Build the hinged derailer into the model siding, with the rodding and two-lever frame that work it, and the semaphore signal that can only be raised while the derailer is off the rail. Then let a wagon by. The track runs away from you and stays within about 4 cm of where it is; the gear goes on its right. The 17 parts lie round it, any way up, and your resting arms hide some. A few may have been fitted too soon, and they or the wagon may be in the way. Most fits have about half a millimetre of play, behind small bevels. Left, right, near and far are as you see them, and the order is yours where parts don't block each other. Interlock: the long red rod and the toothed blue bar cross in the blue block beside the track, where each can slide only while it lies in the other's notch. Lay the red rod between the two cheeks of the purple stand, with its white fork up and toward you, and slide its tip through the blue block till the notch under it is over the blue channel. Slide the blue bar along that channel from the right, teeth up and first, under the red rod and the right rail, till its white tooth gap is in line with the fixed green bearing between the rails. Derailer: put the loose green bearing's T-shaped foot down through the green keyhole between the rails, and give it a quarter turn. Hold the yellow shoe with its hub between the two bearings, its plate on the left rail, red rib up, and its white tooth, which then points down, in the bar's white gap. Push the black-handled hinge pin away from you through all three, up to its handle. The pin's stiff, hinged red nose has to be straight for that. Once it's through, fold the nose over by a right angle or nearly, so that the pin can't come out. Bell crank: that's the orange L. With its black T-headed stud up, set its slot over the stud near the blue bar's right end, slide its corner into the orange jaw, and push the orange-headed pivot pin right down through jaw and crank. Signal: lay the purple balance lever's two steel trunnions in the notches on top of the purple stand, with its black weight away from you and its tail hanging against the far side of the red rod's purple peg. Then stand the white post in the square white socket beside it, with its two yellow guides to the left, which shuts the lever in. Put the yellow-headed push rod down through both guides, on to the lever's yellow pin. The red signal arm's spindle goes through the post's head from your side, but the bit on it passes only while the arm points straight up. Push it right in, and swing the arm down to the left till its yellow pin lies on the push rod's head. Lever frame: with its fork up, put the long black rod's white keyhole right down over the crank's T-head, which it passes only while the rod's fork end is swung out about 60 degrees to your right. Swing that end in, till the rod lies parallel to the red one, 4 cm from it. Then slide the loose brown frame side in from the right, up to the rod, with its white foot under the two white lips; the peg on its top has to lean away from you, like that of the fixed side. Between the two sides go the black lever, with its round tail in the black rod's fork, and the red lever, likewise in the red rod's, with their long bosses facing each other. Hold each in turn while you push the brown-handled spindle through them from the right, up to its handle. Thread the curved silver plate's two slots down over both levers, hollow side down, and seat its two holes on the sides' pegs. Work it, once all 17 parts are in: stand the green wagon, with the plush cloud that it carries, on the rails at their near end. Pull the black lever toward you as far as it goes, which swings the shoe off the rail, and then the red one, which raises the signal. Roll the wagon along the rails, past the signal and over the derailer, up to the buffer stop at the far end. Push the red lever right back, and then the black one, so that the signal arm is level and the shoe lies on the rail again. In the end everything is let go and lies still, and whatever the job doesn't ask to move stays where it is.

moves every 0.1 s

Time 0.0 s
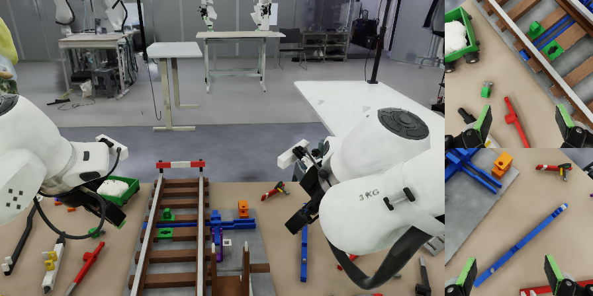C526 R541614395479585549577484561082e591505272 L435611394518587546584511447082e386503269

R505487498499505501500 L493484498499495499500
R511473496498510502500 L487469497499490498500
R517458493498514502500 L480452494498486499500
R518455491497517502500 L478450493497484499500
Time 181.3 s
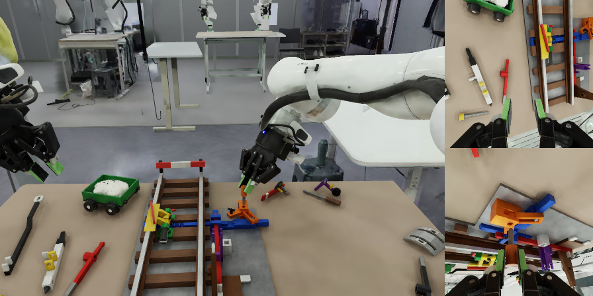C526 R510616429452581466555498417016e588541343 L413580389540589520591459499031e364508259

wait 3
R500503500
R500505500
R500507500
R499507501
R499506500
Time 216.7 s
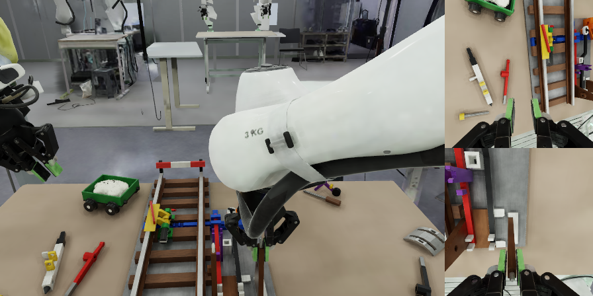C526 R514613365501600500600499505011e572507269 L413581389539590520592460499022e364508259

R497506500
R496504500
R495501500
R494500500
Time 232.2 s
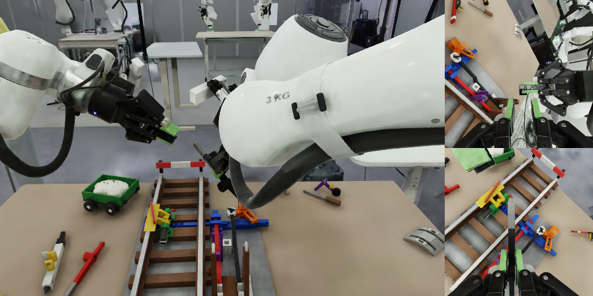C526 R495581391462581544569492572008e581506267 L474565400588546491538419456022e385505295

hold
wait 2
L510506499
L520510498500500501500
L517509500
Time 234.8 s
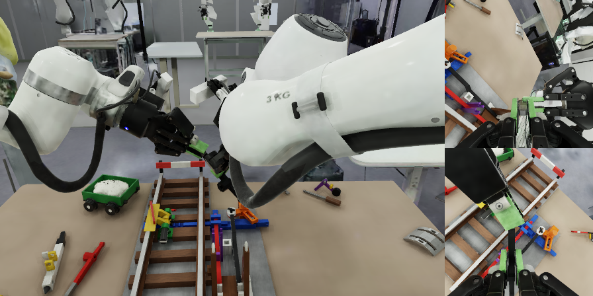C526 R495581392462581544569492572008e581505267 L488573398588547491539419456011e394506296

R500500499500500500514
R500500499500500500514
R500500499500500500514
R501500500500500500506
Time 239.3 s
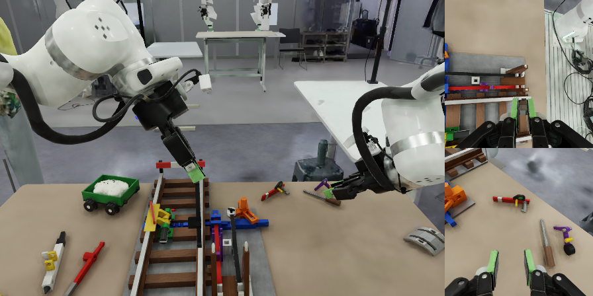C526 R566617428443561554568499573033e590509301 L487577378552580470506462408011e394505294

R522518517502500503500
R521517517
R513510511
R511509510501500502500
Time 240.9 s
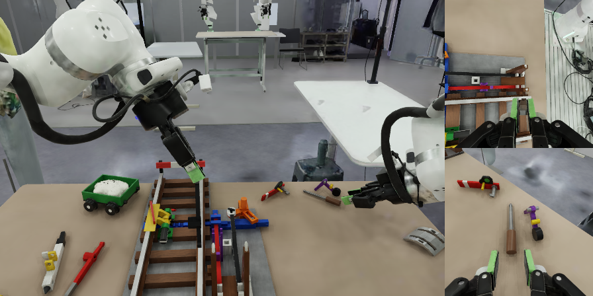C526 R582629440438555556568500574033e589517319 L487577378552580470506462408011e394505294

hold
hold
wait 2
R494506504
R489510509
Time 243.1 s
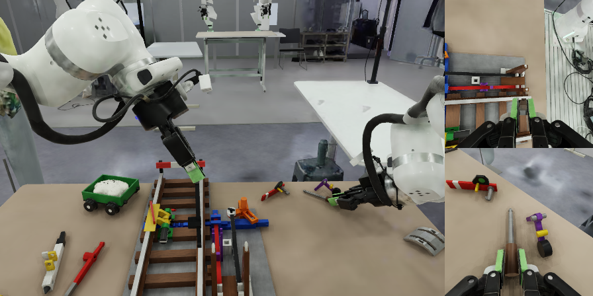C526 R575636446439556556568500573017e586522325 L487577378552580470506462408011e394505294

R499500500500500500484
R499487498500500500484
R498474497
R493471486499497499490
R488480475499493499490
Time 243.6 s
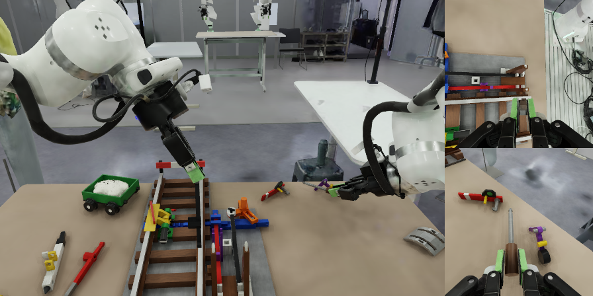C526 R573627443438556554565500576017e587518319 L487577378552580470506462408011e394505294

R485490469498491499490
R486488470499492499490
R486487470499492499490
R485488469499492499490
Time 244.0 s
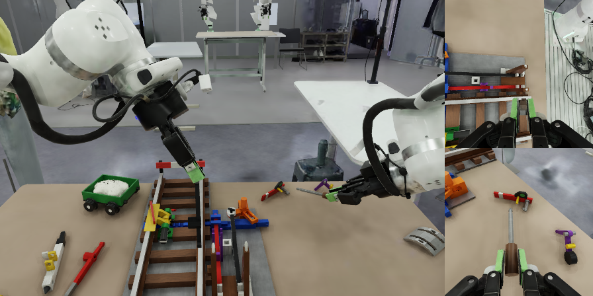C526 R567622431432558545555500583017e589512310 L487577378552580470506462408011e394505294

R486489470499492499490
R486488471499492499490
R484488470499492500490
R485488470499492500490
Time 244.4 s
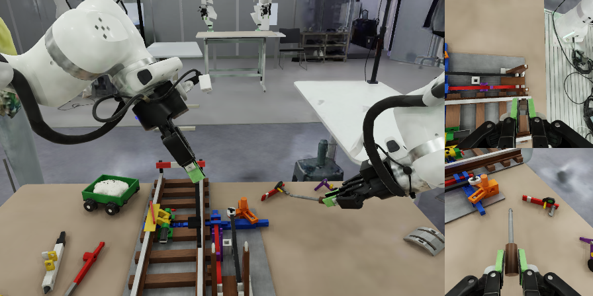C526 R561617419428559536545500589017e591509300 L487577378552580470506462408011e394505294

R485489470499492500490
R485488470499492500490
R485488471500492501490
R486488471500492501490
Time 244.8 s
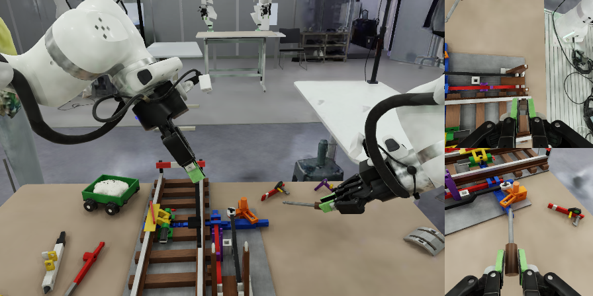C526 R554613407424559527534501594017e594506291 L487577378552580470506462408011e394505294

R486488470500491501490
R485488470500491501490
R485488471500492502490
R486489471500493502490
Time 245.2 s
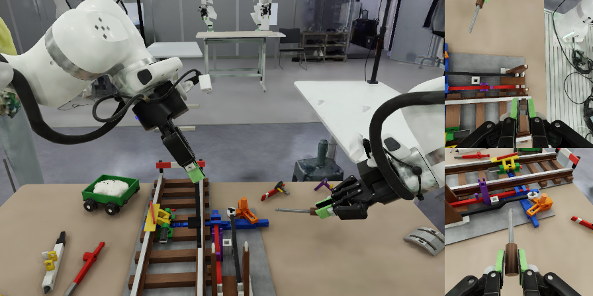C526 R548608395420557517522501598017e597505283 L487577378552580470506462408011e394505294

R486488470500492502490
R485488470500492502490
R485488471500492502490
R485489471501492502490
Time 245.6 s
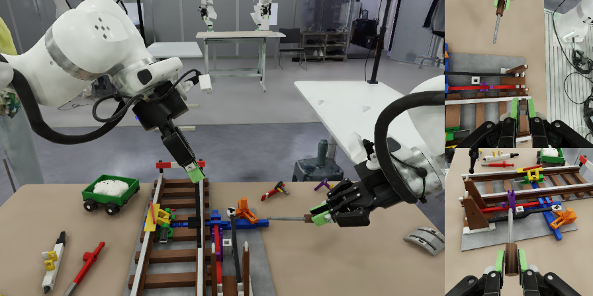C526 R542603382417555508510501600017e599505274 L487577378552580470506462408011e394505294

R485488471501492503490
R486488471501493503490
R486491470501492503490
R485493470501492504490
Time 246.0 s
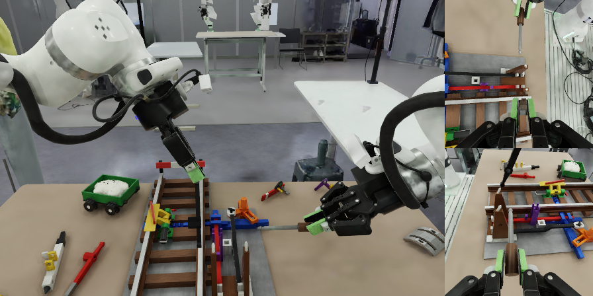C526 R536599370414551498498500600017e602506268 L487577378552580470506462408011e394505294

R491510481500495503490
R497526493
R499522500
R498517501
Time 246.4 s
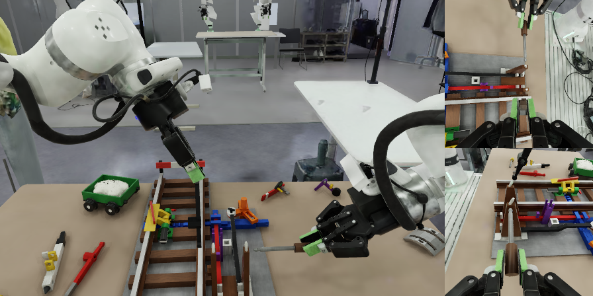C526 R534606366413550495495501600017e601505271 L487577378552580470506462408011e394505294

R499513501
R500520500
R499515501
R498508502
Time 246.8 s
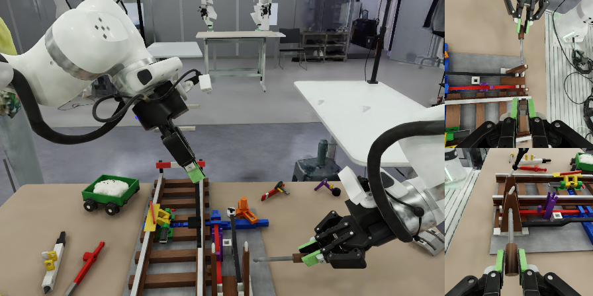C526 R534613366413550495495501600017e599505276 L487577378552580470506462408011e394505294

R499506502
R499510501
R499510501
R499507501
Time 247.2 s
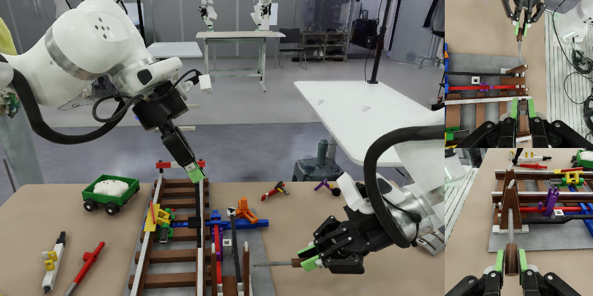C526 R534616366413550495495501600017e598505278 L487577378552580470506462408011e394505294

R500506501
R500507501
R499505500
R499502501
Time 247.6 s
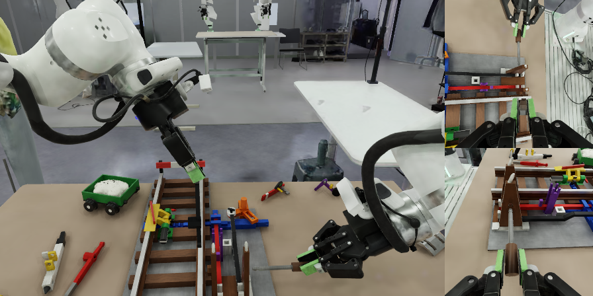C526 R534618366413550495495501600017e598505280 L487577378552580470506462408011e394505294

hold
hold
hold
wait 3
R497500499
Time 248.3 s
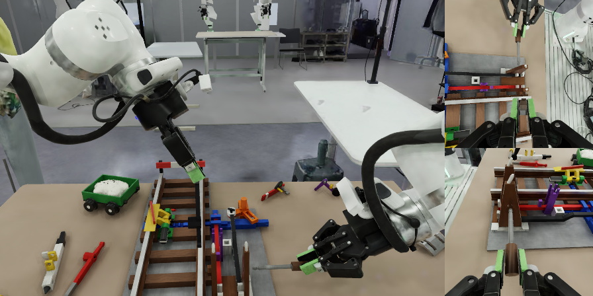C526 R534618367413549496495500600017e598505280 L487577378552580470506462408011e394505294

R495500499501500499490
R494500499
R494499499
R495499499
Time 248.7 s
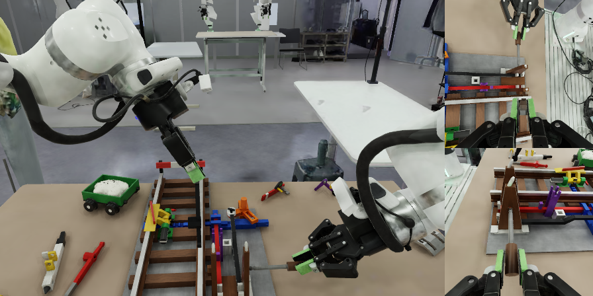C526 R532618366414550496495499600017e597505280 L487577378552580470506462408011e394505294

R496500499
R495500499
R495500499
R497500499
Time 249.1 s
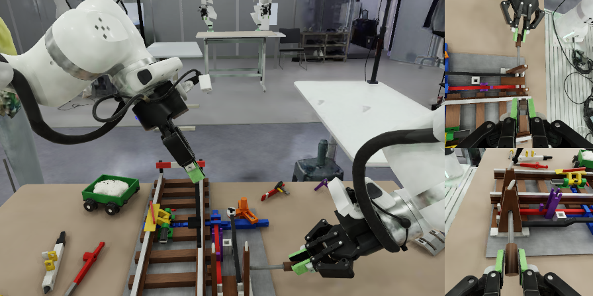C526 R530618366414550496495499600017e597505280 L487577378552580470506462408011e394505294

hold
hold
hold
L503488499
L506476498
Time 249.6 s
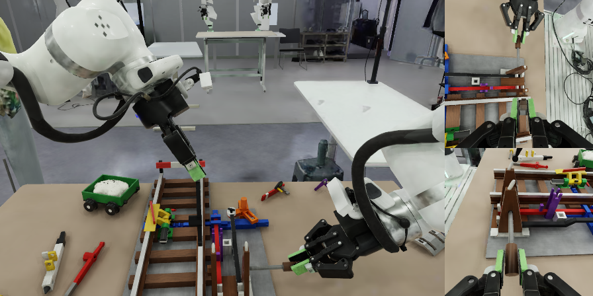C526 R530618366414550496495499600017e597505280 L488574377552580470505462408011e394505294

L516474494
L524484492
L532497491
L534502492
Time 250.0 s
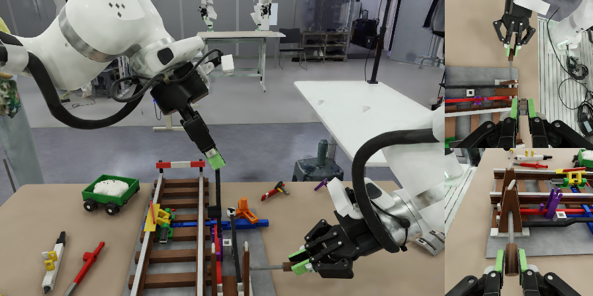C526 R530618366414550496495499600017e597505280 L498568374552580470505462408011e397505294

L525513494
L518521496
L508529499
L504531500
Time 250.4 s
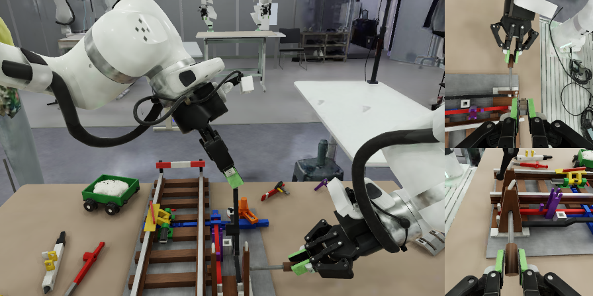C526 R530618366414550496495499600017e597505280 L504578372551580470506462408011e402506295

L501519501
L501516501
L501515500
L501521501
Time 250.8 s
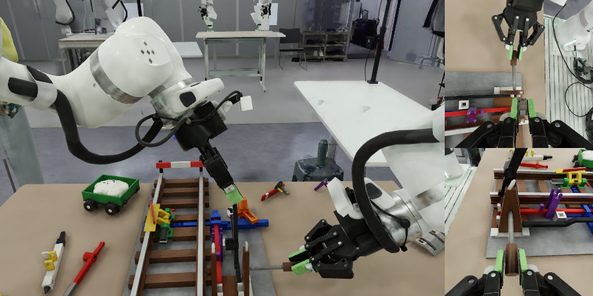C526 R530618366414550496495499600017e597505280 L504586372552580470506462408011e404507295

L501514501
L501508501
L501508500
L501510500
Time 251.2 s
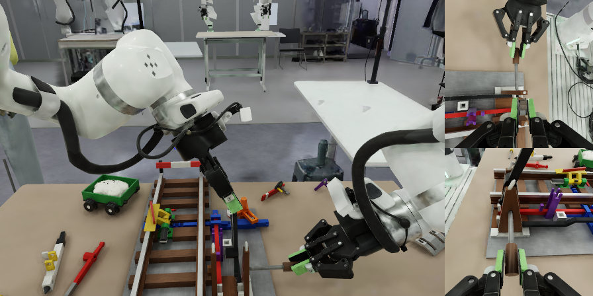C526 R530618366414550496495499600017e597505280 L504590372552580470506462408011e405507295

L501509501
L501506501
L501506501
L501508501
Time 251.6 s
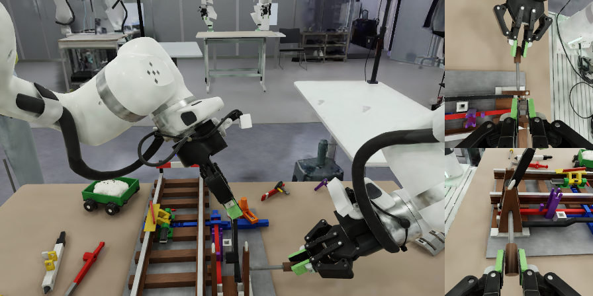C526 R530618366414550496495499600017e597505280 L504593372552580470506462408011e406507296

L501506501
L501502501
hold
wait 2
L502501501499500500490
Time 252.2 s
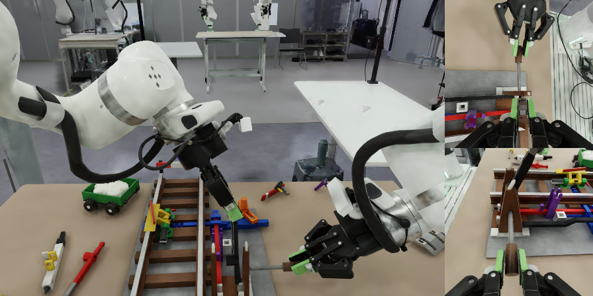C526 R530618366414550496495499600017e597505280 L504594372552580470506462408011e407507296

L503503501
L503506501
L504506501
L503505501
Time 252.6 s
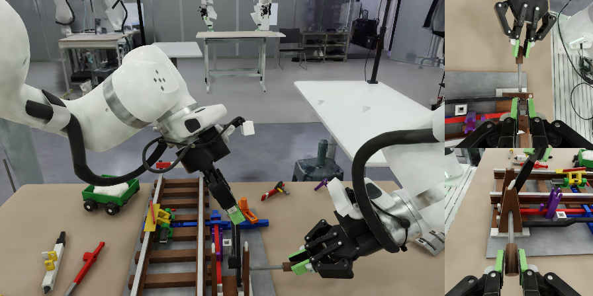C526 R530618366414550496495499600017e597505280 L505596372552580469506461408011e409508296

L502505501
L502505500
L502505500
L501505501
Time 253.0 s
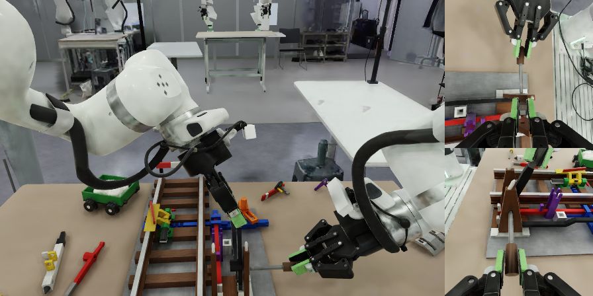C526 R530618366414550496495499600017e597505280 L506598372552580469506461408011e410509297

L501506501
L501506501
L502506500
L502503500
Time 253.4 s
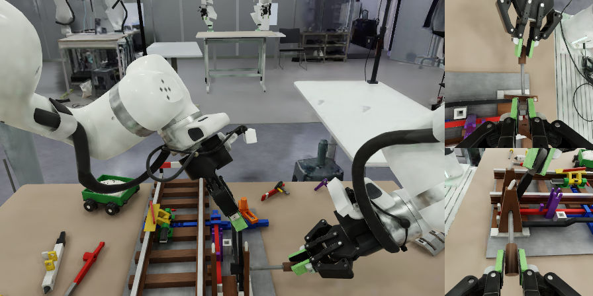C526 R530618366414550496495499600017e597505280 L506600372551580469506461408011e411509297

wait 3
R498500500
R496500500
R495500500
R494500500
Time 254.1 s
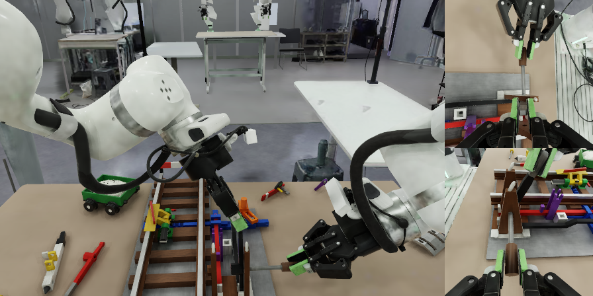C526 R529618366414550496495499600017e597505280 L507600372552580469506461408011e411509297

R494500500
R494501500
R495501500
R497501500
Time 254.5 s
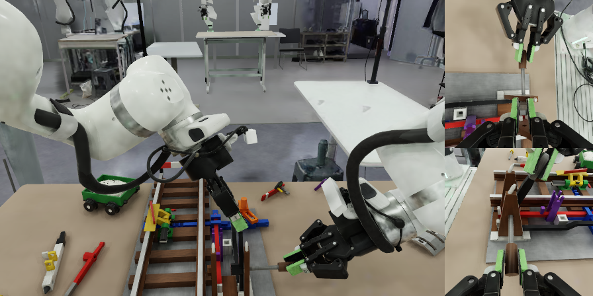C526 R528618366414550496495499600017e597505280 L507600372552580469506461408011e411509297

hold
hold
R496501500
R493501500
R494500500
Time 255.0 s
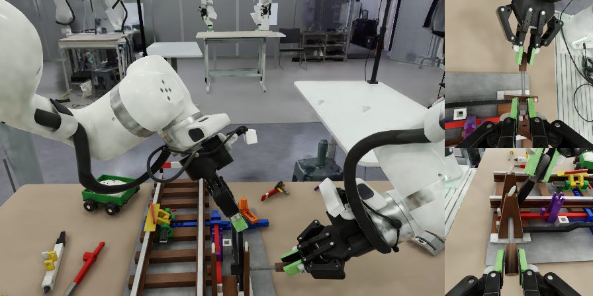C526 R526618366414550496495499600017e596505280 L507600372552580469506461408011e411509297

R494500500
R494500500
R494500500
R497500501
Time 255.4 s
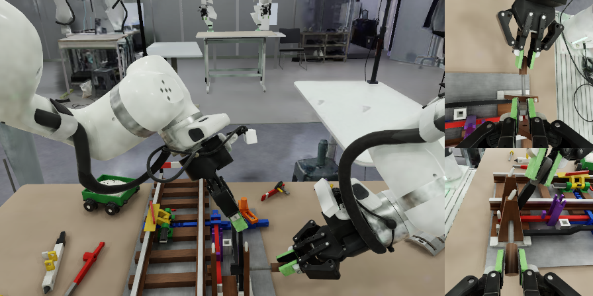C526 R524618366414550496495499600017e596505280 L507600372552580469506461408011e411509297

R499501501
hold
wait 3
L500500500499500500514
L500500500499500500512
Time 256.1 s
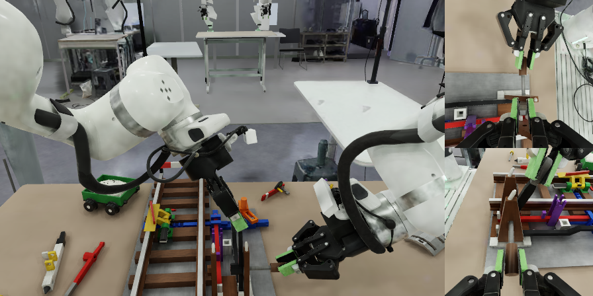C526 R524618366414550496495499600017e596505281 L507600373552580469506461408014e411509297

L500500500499500500512
L499501499500500500505
L494495502
L490487505
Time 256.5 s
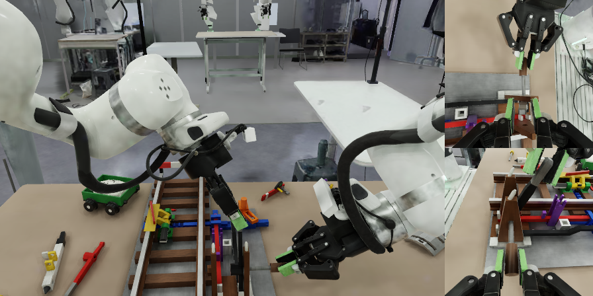C526 R524618366414550496495499600017e596505281 L506599373552579469506461408023e411509297

L487482506
L487483505
L493492502
L498498500
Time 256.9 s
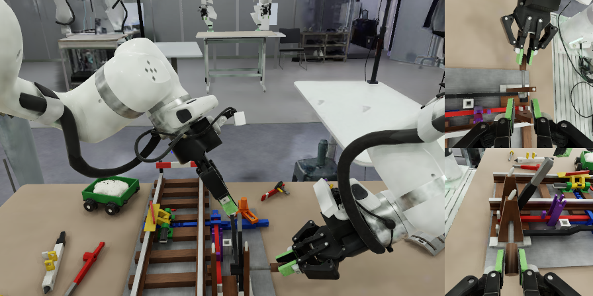C526 R524618366414550496495499600017e596505281 L502593376552579469506461408023e408508297

L500502498
L500502499
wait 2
L497491499500499501500
L494481499
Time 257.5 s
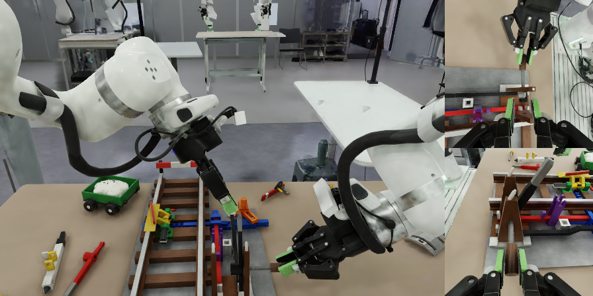C526 R524618366414550496495499600017e596505281 L502591375552580470507461408023e406508297

L482488497500494505500
L471505496500490509500
L468517495501488510500
L471515494501488509500
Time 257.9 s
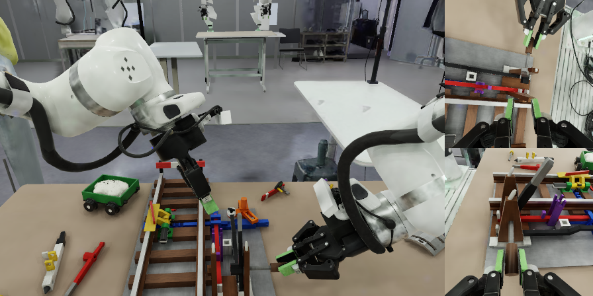C526 R524618366414550496495499600017e596505281 L491592375546585477525462411023e396505294

L470514495501489508500
L469515495501488508500
L468515496502488507500
L469514495502488507500
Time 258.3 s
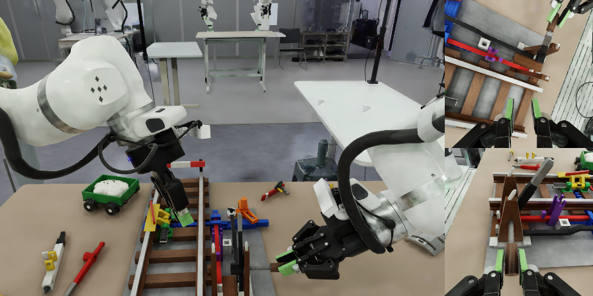C526 R524618366414550496495499600017e596505281 L478598373540590485544467417023e386504290

L469514495502488507500
L469514496503488507500
L470514496503487507500
L469515495503487506500
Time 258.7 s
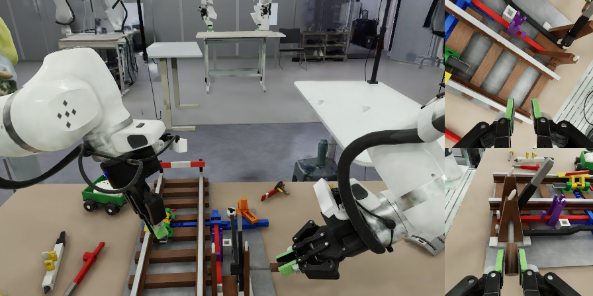C526 R524618366414550496495499600017e596505281 L465604372533594495562475426023e377504284

L470514496503487506500
L470514496504487505500
L469514496504488505500
L469514495504487505500
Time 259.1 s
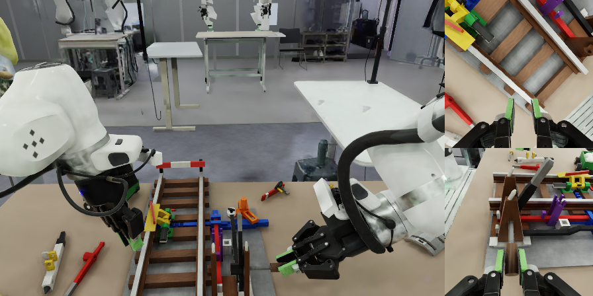C526 R524618366414550496495499600017e596505281 L452610371525597505577483439023e371504277

L469514495504487505500
L470514496505487504500
L470515496505487504500
L469514496505487504500
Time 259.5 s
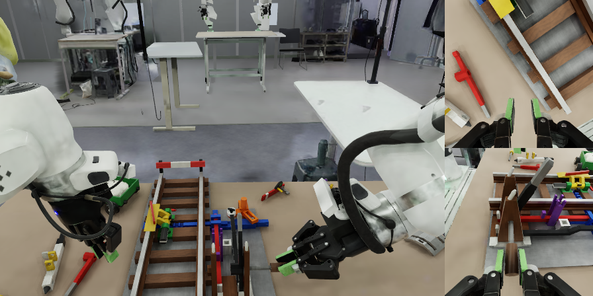C526 R524618366414550496495499600017e596505281 L439616370517597514589491455023e369505269

L470513496505487504500
L471513496506488503500
L483508497504493501500
L486507497503494501500
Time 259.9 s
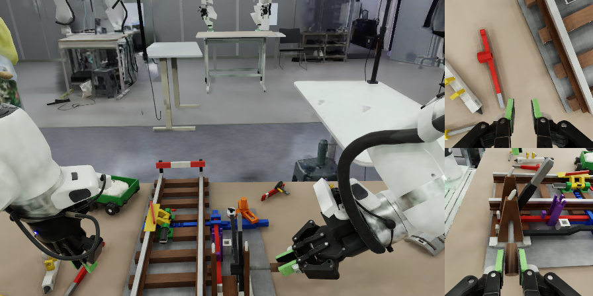C526 R524618366414550496495499600017e596505281 L429620368512597522595496468023e369506262

L485507498503493501500
L482509498504493502500
L488506497503495501500
L491503498502496501500
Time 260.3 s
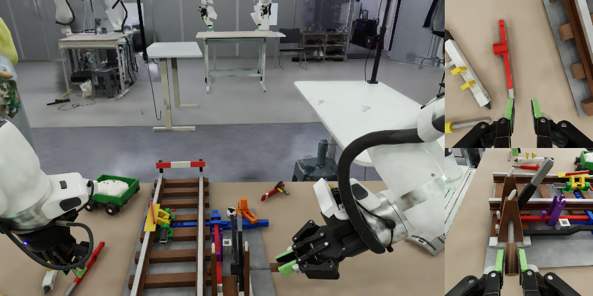C526 R524618366414550496495499600017e596505281 L424623368508596527597499477023e370506259

L492503499502497501500
L492504498502497500500
L493504498502497500500
L493503499502498501500
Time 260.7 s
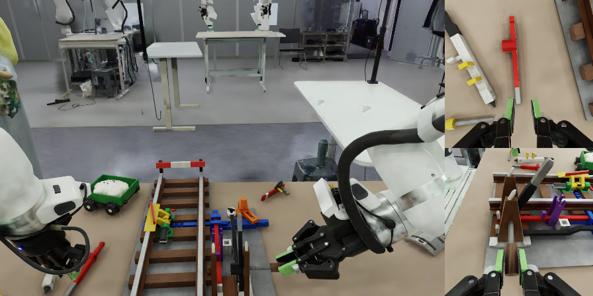C526 R524618366414550496495499600017e596505281 L420625368506596529598499481023e371507257

L493503499502497501500
L494503499502497500500
L497502498
hold
